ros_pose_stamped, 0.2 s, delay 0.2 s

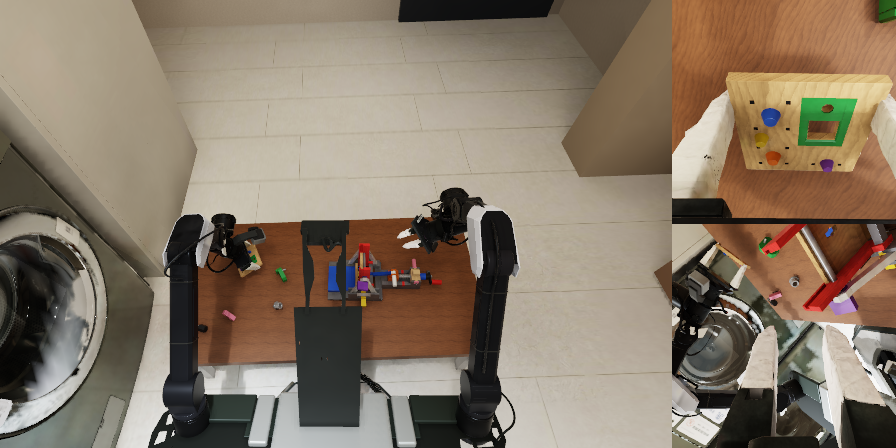R 401 -207 532, 13 72 -68, -58 -50 -64, 26. L 453 274 364, 27 -37 -89, -90 -42 -10, 83. Camera -175 -26 1455, 57 1 -82, 0 -100 -2
right_pose: {position: {x: 0.4014, y: -0.2072, z: 0.5317}, orientation: {x: -0.863, y: 0.308, z: 0.064, w: 0.395}}
right_gripper: {position: 0.0265}
left_pose: {position: {x: 0.4529, y: 0.2737, z: 0.3642}, orientation: {x: 0.813, y: -0.531, z: 0.223, w: 0.084}}
left_gripper: {position: 0.0835}

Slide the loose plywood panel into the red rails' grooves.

right_pose: {position: {x: 0.4014, y: -0.2072, z: 0.5317}, orientation: {x: -0.863, y: 0.308, z: 0.063, w: 0.395}}
right_gripper: {position: 0.0268}
left_pose: {position: {x: 0.4769, y: 0.1604, z: 0.4100}, orientation: {x: 0.754, y: -0.531, z: 0.344, w: 0.179}}
left_gripper: {position: 0.0426}
